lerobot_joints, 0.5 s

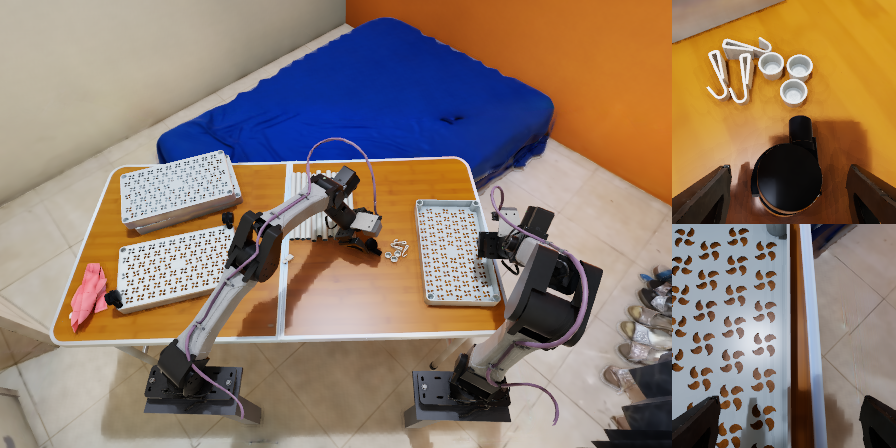R joints -26 98 49 -8 -15 -22, 367 -443 65, 58 1 -81, 0 -100 -1, 70. L joints -36 158 139 -60 44 76, 383 -108 34, -29 -65 -70, -90 43 -2, 59. Camera -137 -37 947, 53 2 -85, 2 -100 -1
{"right_j1.pos": -26.4, "right_j2.pos": 98.1, "right_j3.pos": 48.7, "right_j4.pos": -8.5, "right_j5.pos": -15.3, "right_j6.pos": -21.7, "right_grip.pos": 78, "left_j1.pos": -35.5, "left_j2.pos": 158.2, "left_j3.pos": 139.1, "left_j4.pos": -59.7, "left_j5.pos": 44.3, "left_j6.pos": 76.0, "left_grip.pos": 66}

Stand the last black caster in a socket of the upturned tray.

{"right_j1.pos": -26.4, "right_j2.pos": 98.1, "right_j3.pos": 48.7, "right_j4.pos": -8.5, "right_j5.pos": -15.3, "right_j6.pos": -21.7, "right_grip.pos": 77, "left_j1.pos": -35.8, "left_j2.pos": 159.9, "left_j3.pos": 139.5, "left_j4.pos": -58.7, "left_j5.pos": 43.9, "left_j6.pos": 74.8, "left_grip.pos": 67}
